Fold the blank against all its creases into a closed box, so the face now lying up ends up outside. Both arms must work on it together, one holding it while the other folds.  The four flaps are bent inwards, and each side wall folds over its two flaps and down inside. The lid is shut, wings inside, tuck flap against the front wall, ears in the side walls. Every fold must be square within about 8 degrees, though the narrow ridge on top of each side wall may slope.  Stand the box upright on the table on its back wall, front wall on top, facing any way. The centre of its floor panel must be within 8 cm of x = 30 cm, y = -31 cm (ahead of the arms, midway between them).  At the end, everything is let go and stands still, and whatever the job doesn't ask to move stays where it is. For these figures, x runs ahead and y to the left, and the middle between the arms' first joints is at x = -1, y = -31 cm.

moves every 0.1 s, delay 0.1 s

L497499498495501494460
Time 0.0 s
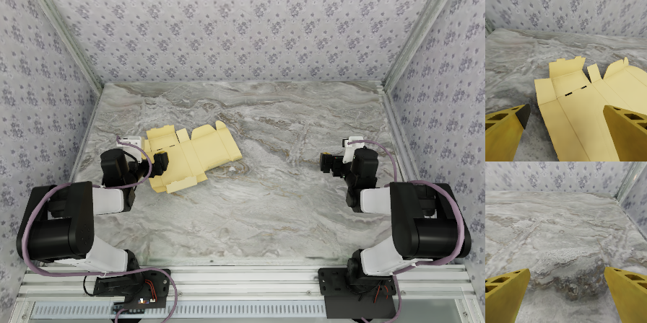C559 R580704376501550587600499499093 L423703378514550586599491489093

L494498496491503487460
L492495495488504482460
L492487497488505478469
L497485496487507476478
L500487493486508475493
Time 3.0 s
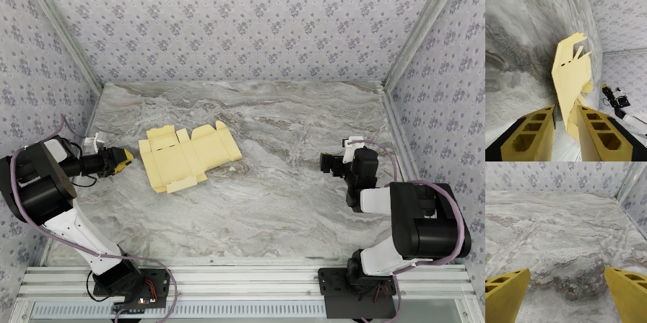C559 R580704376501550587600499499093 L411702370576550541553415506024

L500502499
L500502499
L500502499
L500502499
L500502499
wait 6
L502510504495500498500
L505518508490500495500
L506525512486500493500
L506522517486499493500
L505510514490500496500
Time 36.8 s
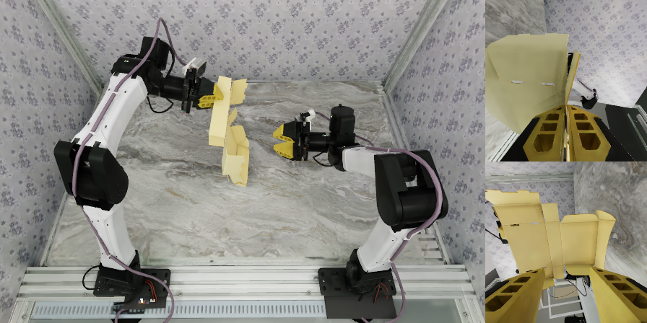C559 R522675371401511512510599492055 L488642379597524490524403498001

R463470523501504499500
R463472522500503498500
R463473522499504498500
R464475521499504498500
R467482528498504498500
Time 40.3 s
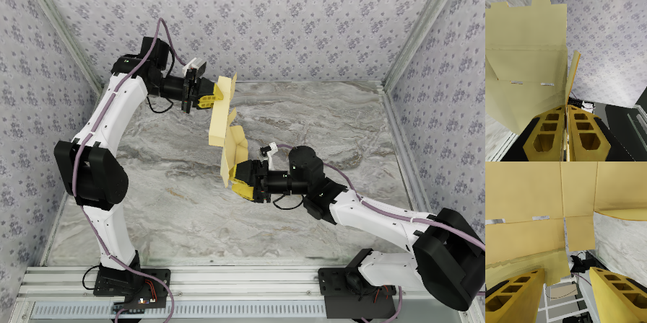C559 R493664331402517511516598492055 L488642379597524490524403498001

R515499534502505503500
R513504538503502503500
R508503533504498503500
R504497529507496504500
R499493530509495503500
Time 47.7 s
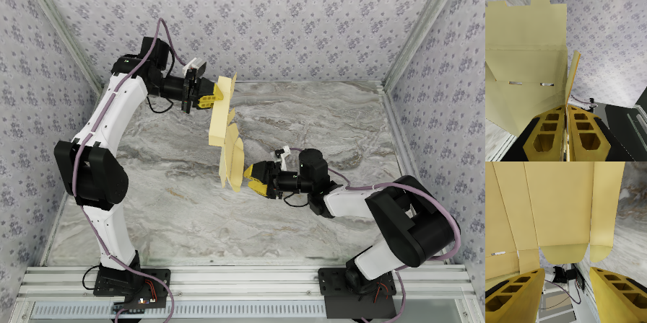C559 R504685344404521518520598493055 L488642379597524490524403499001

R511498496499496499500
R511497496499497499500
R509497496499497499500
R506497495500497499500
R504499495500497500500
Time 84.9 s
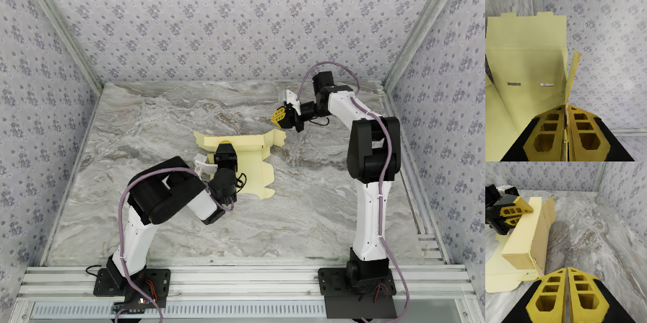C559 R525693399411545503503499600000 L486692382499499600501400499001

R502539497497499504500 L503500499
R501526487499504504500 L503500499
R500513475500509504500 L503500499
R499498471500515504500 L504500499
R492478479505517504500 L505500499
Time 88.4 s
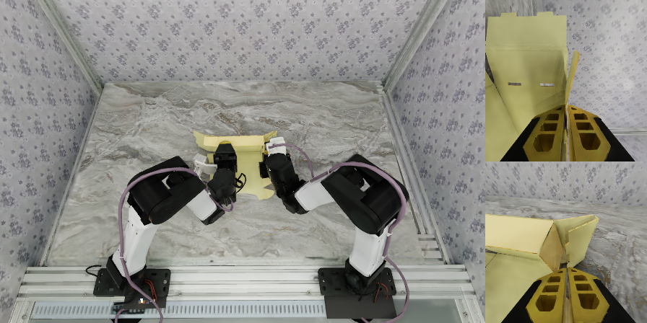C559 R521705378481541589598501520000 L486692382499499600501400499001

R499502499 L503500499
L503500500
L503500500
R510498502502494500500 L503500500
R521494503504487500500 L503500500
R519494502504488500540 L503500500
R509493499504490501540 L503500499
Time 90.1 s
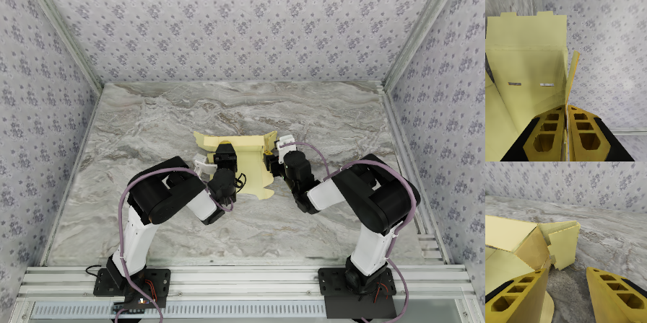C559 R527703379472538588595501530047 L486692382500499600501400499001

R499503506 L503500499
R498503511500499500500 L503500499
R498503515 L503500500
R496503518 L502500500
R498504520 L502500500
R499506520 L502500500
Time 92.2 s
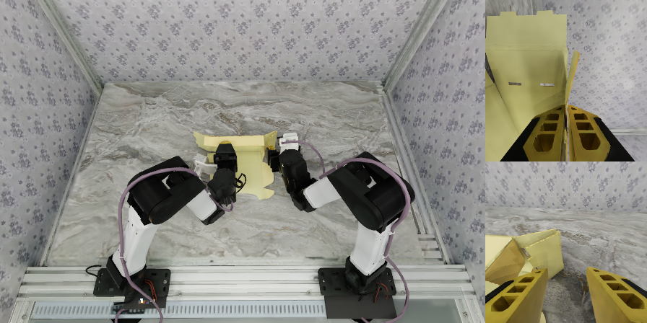C559 R530702383486535592599503514047 L486692382500499600501400499001

R510507497497507499500 L502500500
R509507498497506499500 L502500500
R508507498497505499500 L502500500
R508507497497505499500 L502500500
R506506498497504499500 L503500500
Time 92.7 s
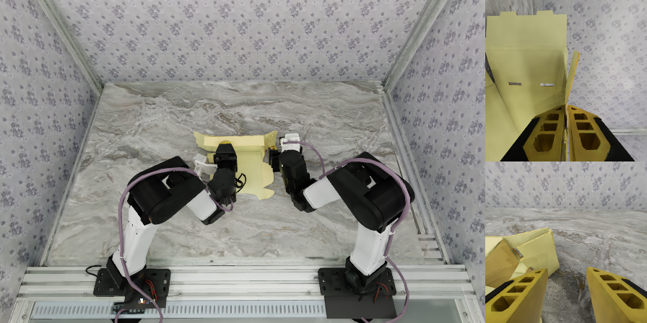C559 R532703383491536593600503509047 L486692382500499600501400499001

R504504498498503499500 L503500499
R502502499 L502500500
L502500500
hold
L502500500
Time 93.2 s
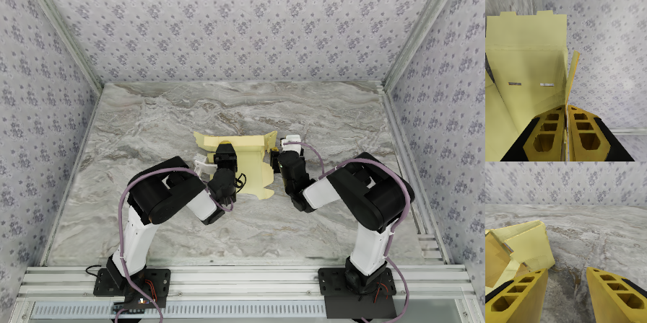C559 R534705382494538592600502505047 L486692382500499600501400499001

R499499501 L502500500
R499499501 L502500500
L502500500
L502500500
L503500499
L503500499
L502500500
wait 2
L502500500
L503500499
L503500499
L502500500
hold
R491498497500493500500
R483498493500487500500 L502500500
R476499494500486499500 L502500500
R474499496500487499500 L502500500
R478499497500490499500 L502500500
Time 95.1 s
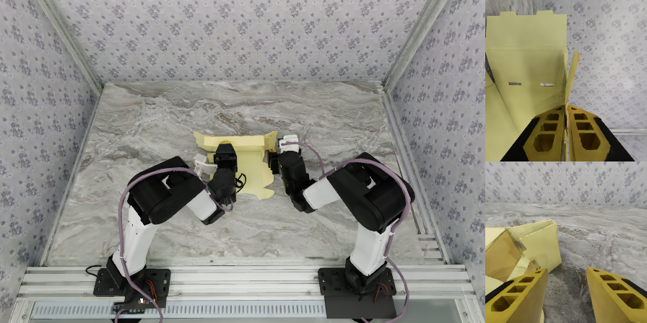C559 R531704381489538592599502511047 L486692382500499600501400499001

R485498502500494500500 L502500500
R489498506501496500500 L502500500
R491497509501497500500 L503500499
R493500510 L503500499
R494502511 L502500500
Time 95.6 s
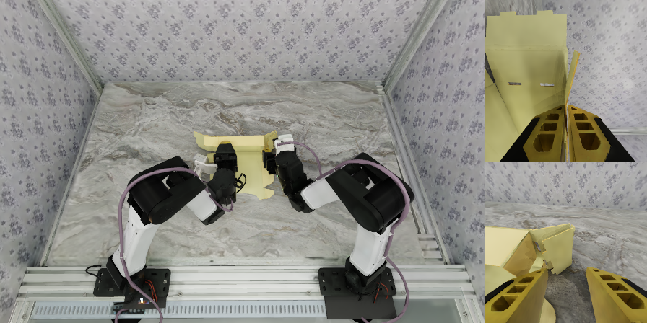C559 R527703381483537591598502518047 L486692382500499600501400499001

R495505511499497499500
R496507512498498499500
R499509512497498498500 L502500500
R499508511497499499500
R499507510
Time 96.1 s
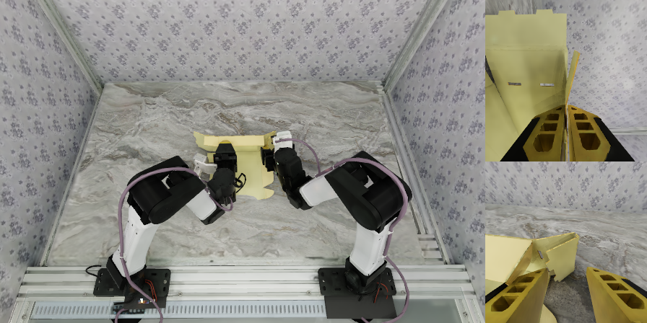C559 R525702383482536591598502519047 L486692382500499600501400499001

R498507508
R498507508
R499507508
R499506508 L501500499
R500506506 L502500498
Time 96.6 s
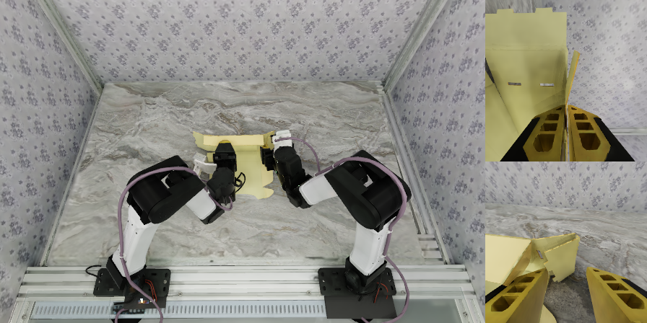C559 R525703384481537591598502519047 L486692383500499600501400499001

R499504505 L503500498
R498503503 L503500498
R498502500 L503500498
R498502499 L503500498
R498501498 L503501498
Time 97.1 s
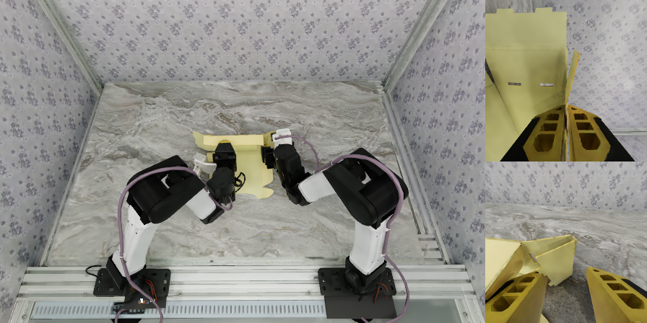C559 R526703386482538591598502519047 L486692383500499600501400499001

R498501498 L503500498
R498501498 L503500498
R498502498 L503500498
R498501498 L503500498
R499501499 L503500498
L503500498
L503500498
L503500498
L503500498
R503500499500504500500 L503500498
R506500498500508500500 L503500498
R510500497500511500500 L503500498
R513500496501513500500 L503500498
R516499496501514500500 L503500498
R519499495501514500500 L503500498
R522500496500513500500 L503500498
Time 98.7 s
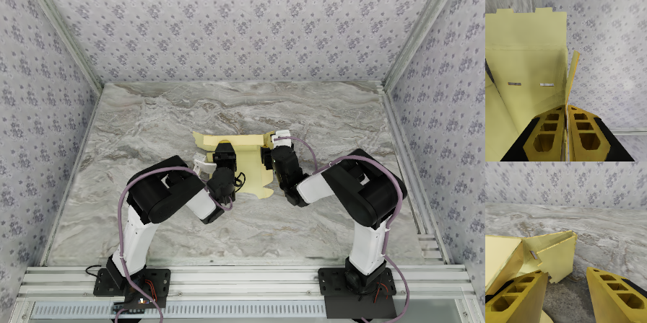C559 R526704385486538591599502514047 L486692383500499600501400499001

R523500495500512500500 L503500498
R523500495500511500500 L503500498
R524500495500510500500 L503500498
R525500494500509499500 L503500498
R525500494500508499500 L503501498
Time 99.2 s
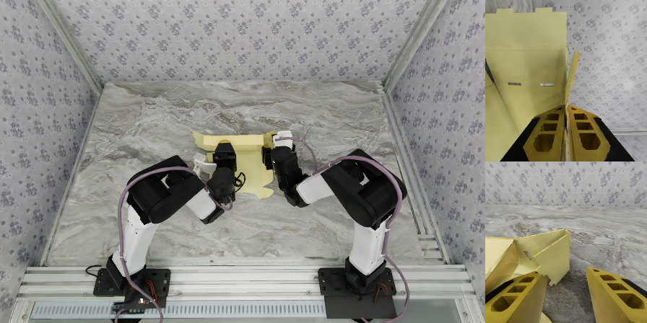C559 R527704385489538592599503511047 L486692383500499600501400499001

R524499495501508499500 L503500498
R521498495501508499500 L503500498
R518497495501507499500 L503500498
R518497495501507499500 L503501498
R518497495501507499500 L503500498
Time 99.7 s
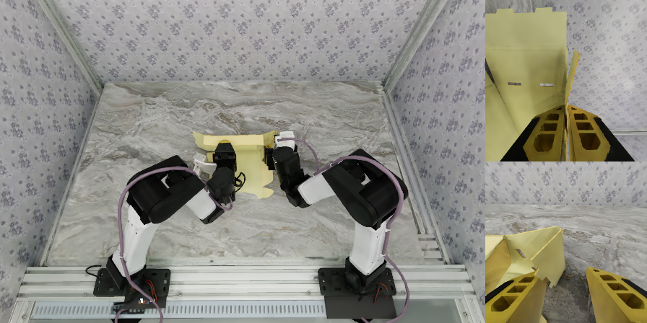C559 R529705385491539592600502509047 L486692383500499600501400499001

R515497496501506500500 L503500498
R511495500501505501500 L503500498
R506495501502504501500 L503500498
R503496501 L503500498
L503500498
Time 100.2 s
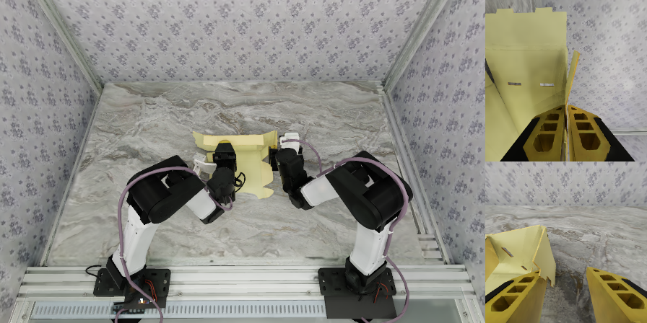C559 R533704384496538592600502504047 L486692383500499600501400499001

L503500498
R498500500 L503500498
R498500500 L503501498
R498500500 L503500498
R498500500 L503500498
R498500500 L503500498
R498500500 L503500498
L503500498
L503500498
L503500498
R496500502 L503500498
R494500503 L503500498
R490500504500499500484 L503500498
R488500506500500500484 L503501498
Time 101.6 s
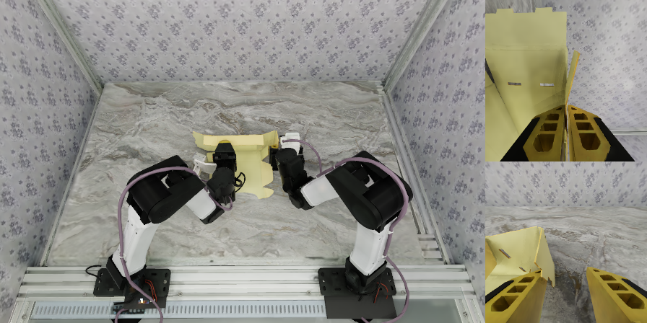C559 R534704384497538593600502502044 L486692383500499600501400499001

R484500506500500500475 L503500498
R483501506499500500483 L503500498
R489507504498500499483 L503500498
R494512503496501498492 L503500498
R498514502496501497489 L503501498
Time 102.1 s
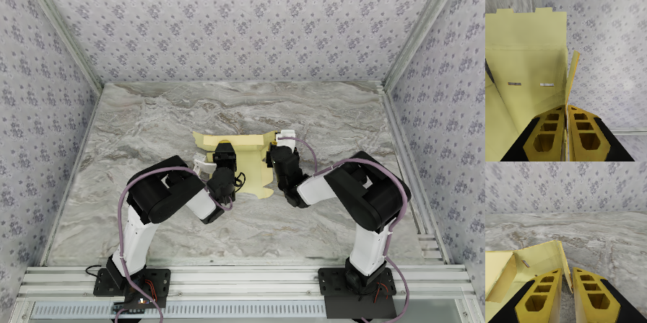C559 R529700385495534594600505504009 L486692383500499600501400499001

R498513502496501497493 L503501498
R500512503496502497500 L501500498
R498511503496501498500
R499511502496501498500
R500511499497500498500
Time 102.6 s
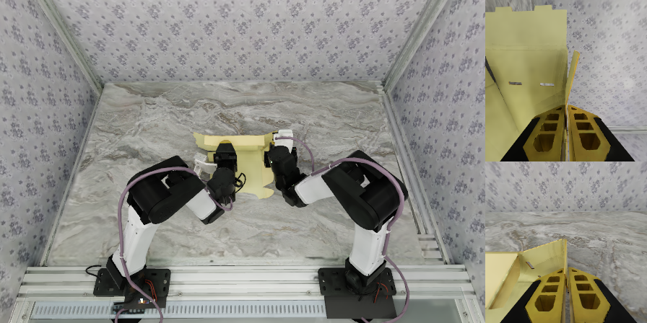C559 R528701385496535594600503503001 L487692382501499600502400499001

R501512493497500499500
R502512488497500499500
R503512483497500499500
R504512479497500499500
R502512475496500499500
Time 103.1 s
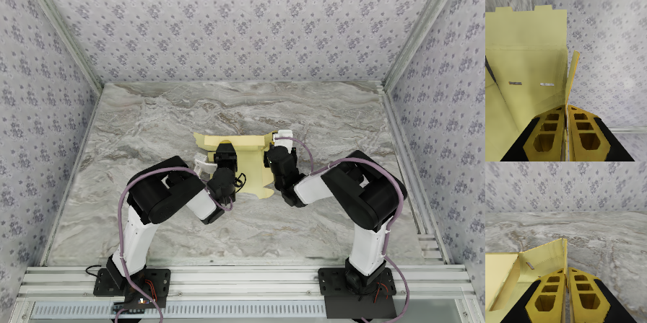C559 R528701385497535594600503502001 L487692382501499600502400499001

R501512473496499498500
R500512473495499498500
R499512472495499498500
R494512473495498498500
R492512473495497498500
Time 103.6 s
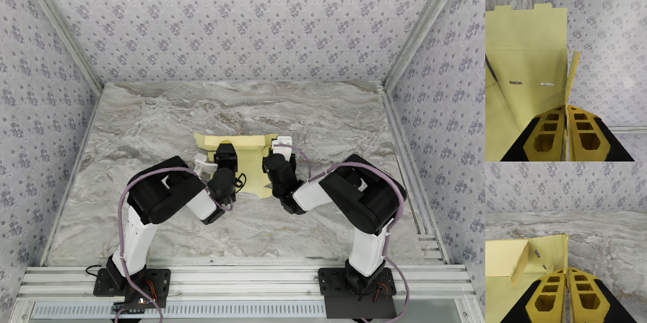C559 R527701380499533594600503500001 L487692382502499600501400499001

R488512475494496498500
R485512476494495498500
R482511478494494498500
R481511480494493498500
R478511481494491498500
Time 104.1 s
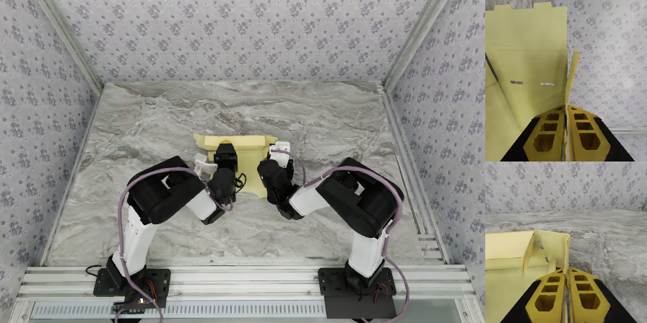C559 R526701376505532595600503494001 L487692382501499600501400499001

R476511483493490498500 L499502500
R474512484493489498500 L499502500
R472512485493489498500 L498503500
R472511486494488498500 L499502501
R476511489494489498500
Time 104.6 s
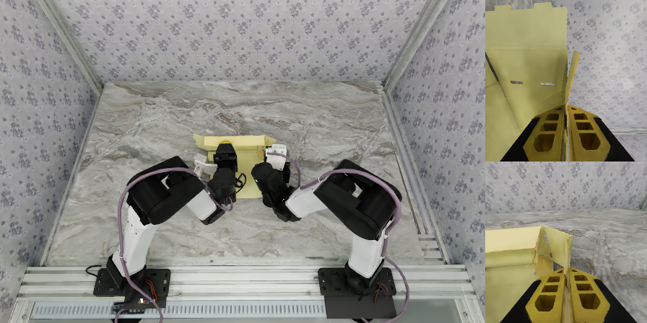C559 R524701374506532594600503492001 L486692382500499600500400499001

R479511491494489499500
R480511492494489499500
R481511492494489499500
R481511492494489499500
R481511492494489499500
R481510492494489499500
R481511492494490499500
R481508492493489499500 L501499500
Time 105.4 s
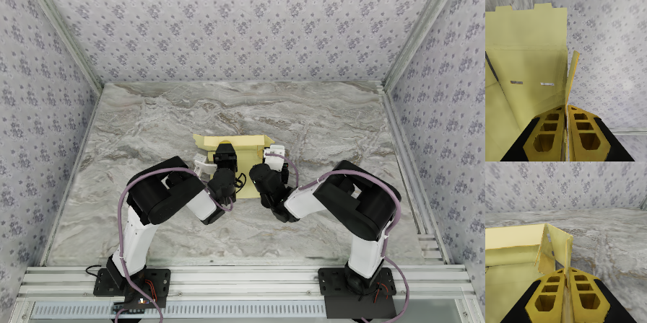C559 R523701373506532594600502493001 L486692382500499600500400499001

R482505492492489499500 L501498500
R483503491491489499500 L501496500
R482500491490489500500 L501495500
R483501491491489499500 L501495500
R485502492492490499500 L501495500
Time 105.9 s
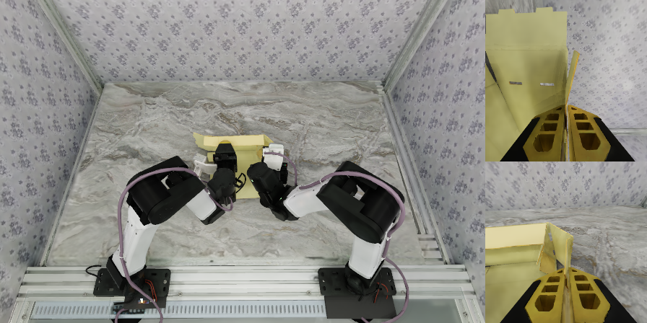C559 R522701373506535593600502493001 L486692382500499600500400499001

R486502493494490499500 L502495500
R487502494495490499500 L502495500
R487502494495490499500 L502495500
R487502494495491499500 L502495500
R488502494496491499500 L502495500
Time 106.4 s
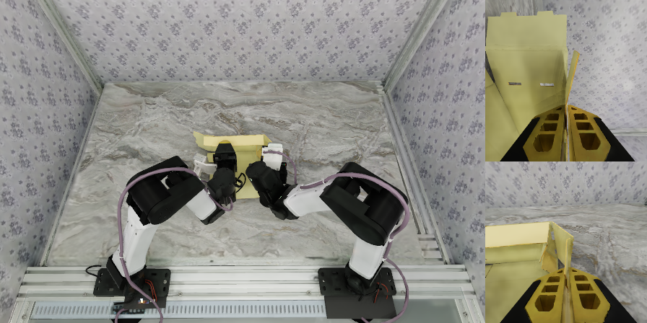C559 R521701372504538592600502495001 L486692382499499600501400499001

R491503496497493500500 L502495500
R495503498498496499500 L502495500
R498503499 L502495500
R499503499 L502495500
R499503499 L502496500
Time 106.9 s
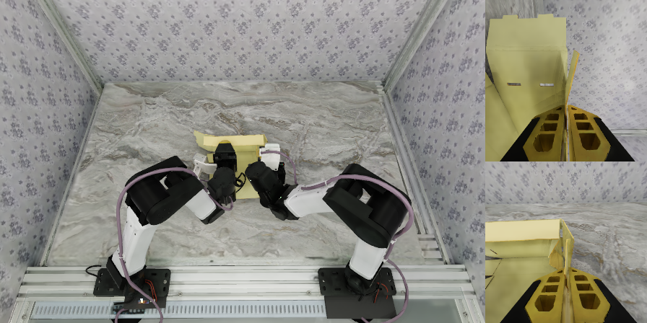C559 R518701371499540592600502500001 L486692382499500600501400500001

R499503499 L502496500
R499503499 L502496500
R499503499 L502496500
R499503499 L502496500
R499503499 L502496500
R499503499 L502496500
R499503499 L502496500
R499503499 L502497500
R499503499 L502498500
R500503499 L502498500
R500503500 L501498500
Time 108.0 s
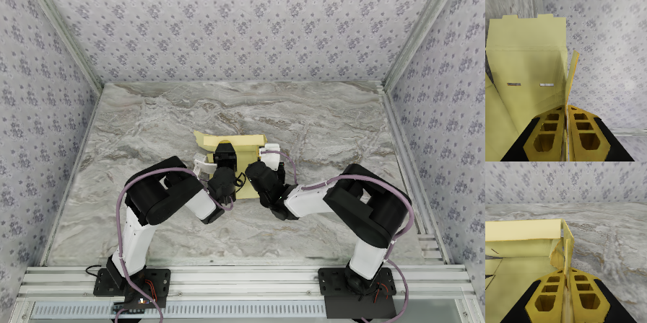C559 R518701371498541591600503501001 L486692382500500600502400500001

R500503500 L501498500
R500503500 L501498500
R500503500 L501498500
R501503500 L501498500
R501503500
R501503500
R501503500
R501503500
R501503500499499499540
R501503500499499499540
R504500501501501499540 L498500500
R508494504504505500531 L491502501499495499500
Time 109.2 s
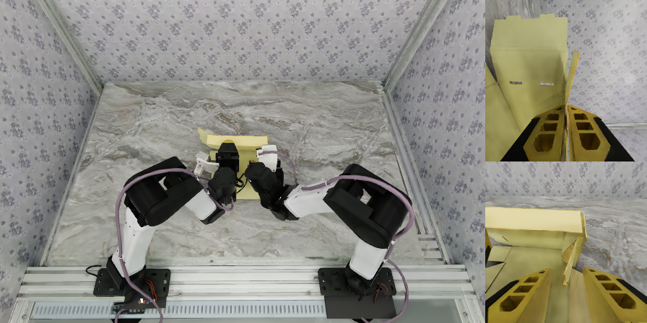C559 R516703370493545589600502507042 L489691382505500600504400499001

R508493505505506501523 L489503502499494498500
R508493505504506501509 L489503502499494499500
R507493505504505501500 L490503502499495498500
R506494504504504501500 L491503502499495499500
R503496503503503502500 L492502501499496499500
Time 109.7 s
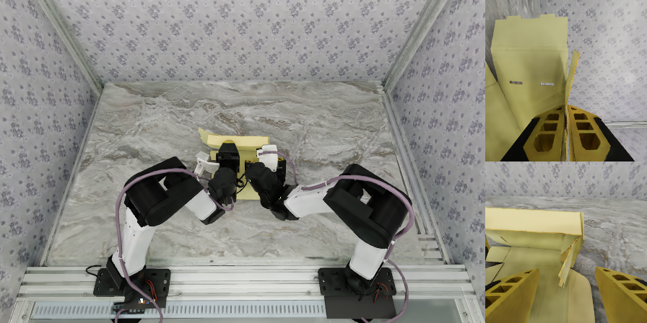C559 R517702370495544590600501505069 L489691381505500600503400500001

R502498501 L493502501500496499500
L495501501
R501502500493500500500 L497500501
R501503500485500500500 L498500501
R501502501479499499500
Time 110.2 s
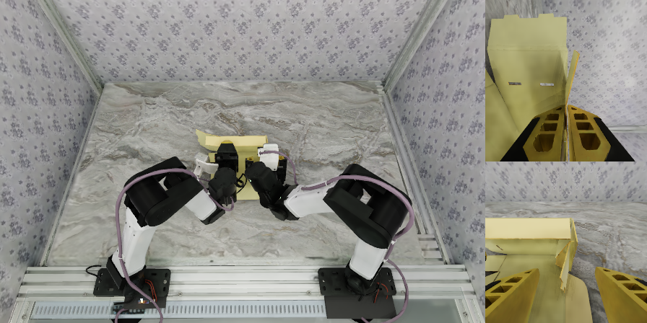C559 R517702370497543590600501503069 L488692381502500600503400500001

R499497502476499501500
R500496499474498502500
R501499494471498501500
R502503490477498500500
R503503488483498500500
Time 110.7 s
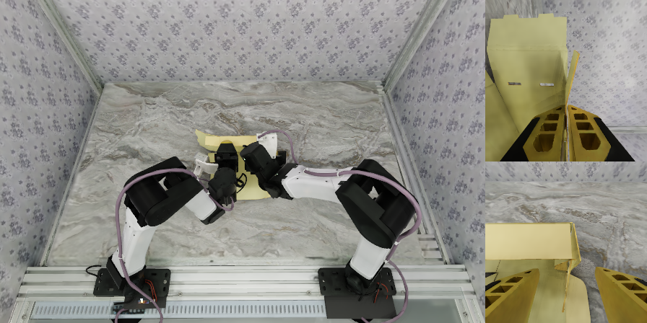C559 R517700374499562578600501501069 L487692382501500600503400500001

R503505487488498500500
R502500491492498501500
R500496495495499503500
R499494497496499503500
R499492498497499503500
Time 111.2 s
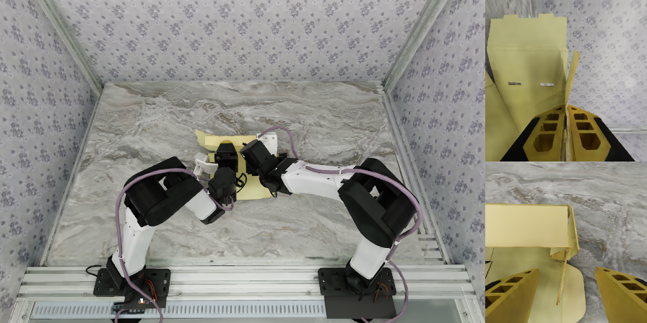C559 R518703371499571571600499502069 L487692382501500600503400500001

R498491500
R498493501
R499498500
hold
hold
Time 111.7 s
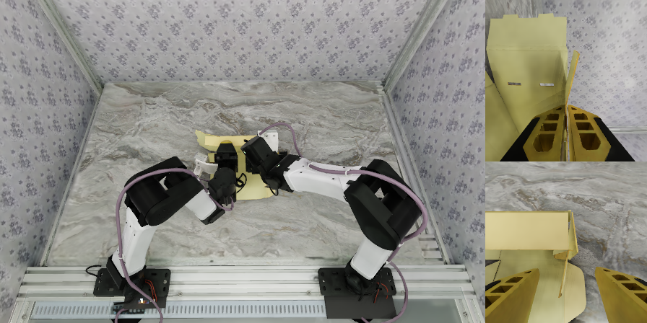C559 R517701371497572569600502503069 L487692382501500600502400500001

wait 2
R501504507501500500500
R501508514502499500500
R501511520
R498515523503497501500
R496519524502496500500
R494519524502495501500
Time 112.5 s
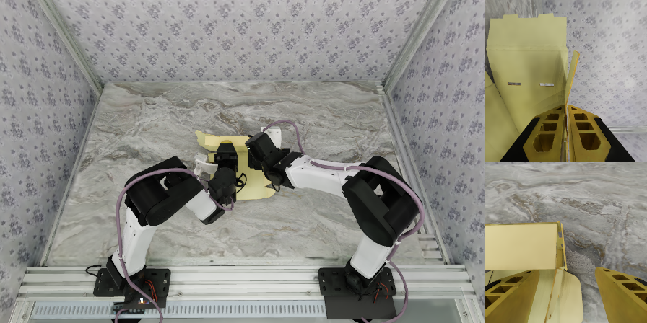C559 R520702376497571570600504501069 L487692382501500600502400500001

R495514519502495501500
R495509513502496501500
R495505508502496500475
R497506505502497499475
R497507504501497499463
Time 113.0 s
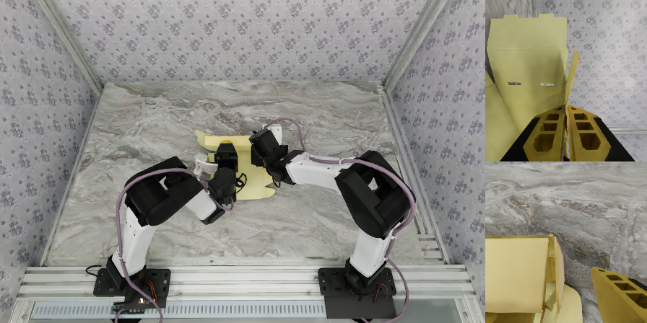C559 R520705380494571571600505503059 L487692382501500600502400500001

R498508504501498499476
R498508503501498499488
R498508503
R498508503
R498508503
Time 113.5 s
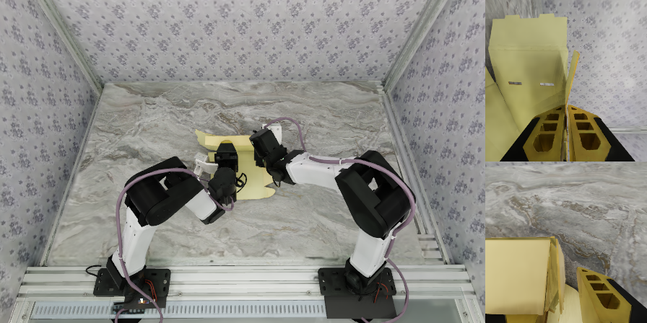C559 R520704380494570571600505504022 L487691382501500600502400500001

R498509502500498499486
R499508501500499499486
R501506500500500499493
R504505499
R505505499
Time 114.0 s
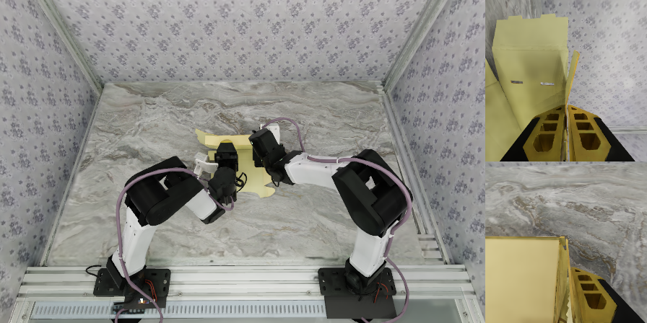C559 R518705381491569572600506506008 L487691382501500600502400500001

R505504498
R504503498
R504502498
R504502498
R504502498
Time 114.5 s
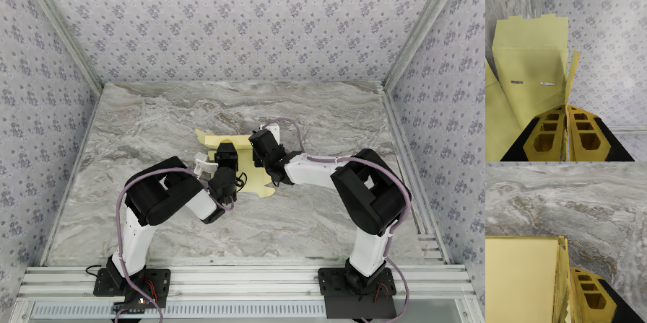C559 R518706381491569572600506506008 L487691382501500600502400500001

R503502497499501498516
R502501497499501498516
R500498487502500499509
R497494478505498501500
R497491470507498502500
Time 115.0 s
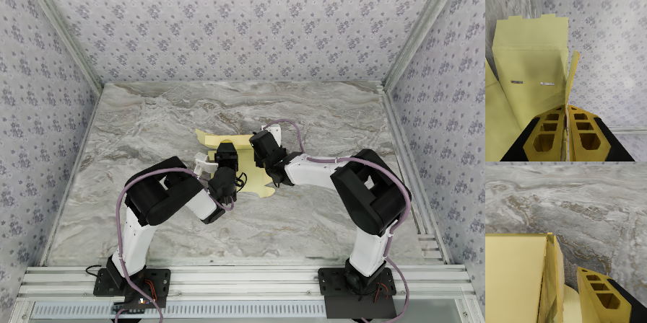C559 R521707380496569573600502504023 L487691382501500600502400500001

R494481470510497503500
R487469487512498507500
R485464493515498510500
R486468493516498510500
R488473488515497509500
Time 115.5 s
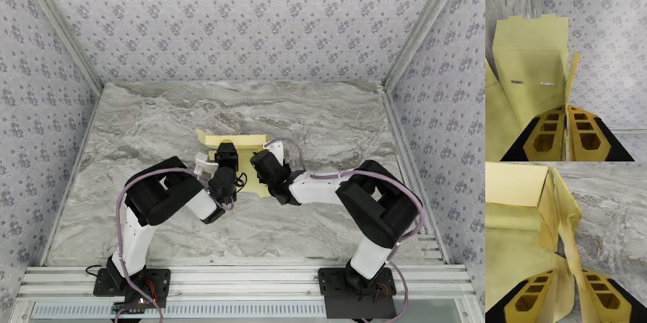C559 R523709370497566575600497506023 L488691382502500600502400500001

R486474493513497508500
R485471497513497509500
R486471499513497509500
R486473496512496508500
R486474495512495508500
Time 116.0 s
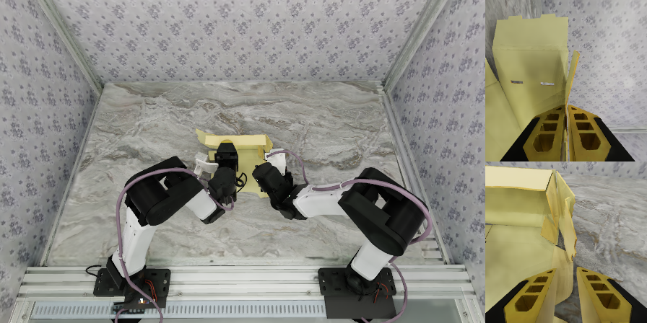C559 R523708364495558582600498507023 L487691382502500600502400500001

R486474495512495508500
R486475495512495508500
R486474498511496508500
R485475501509496508500
R486475502507497507500
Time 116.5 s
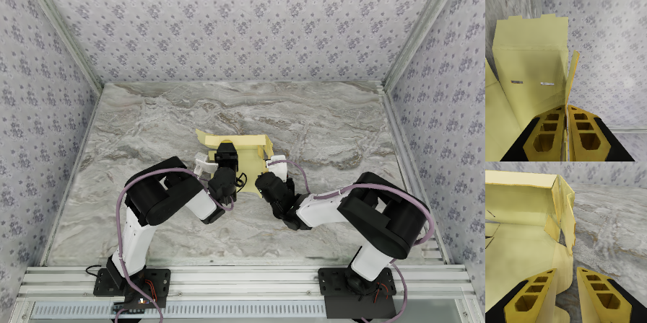C559 R523708361493552585600498510023 L487691382502500600502400500001

R486477502506497507500
R487479501505497506500
R486480501505496507500
R487480501505496506500
R488483501504497506500
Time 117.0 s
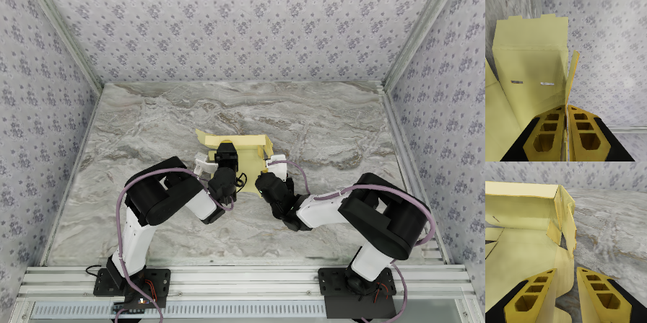C559 R522705362492548587600500510023 L487691382502500600502400500001

R491490501502497504500
R495496500
R496499500
R497500500
R497500500
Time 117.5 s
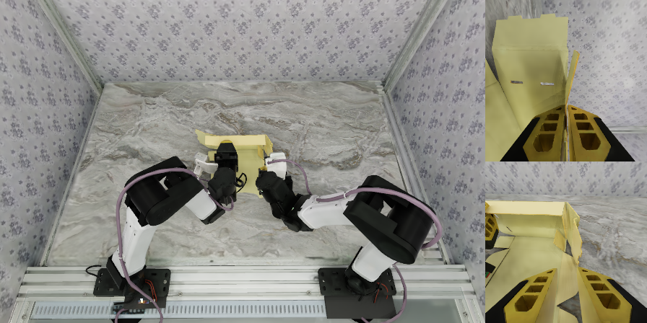C559 R520701362488545589599503512023 L487691382501500600502400500001

R498500500
hold
hold
hold
hold
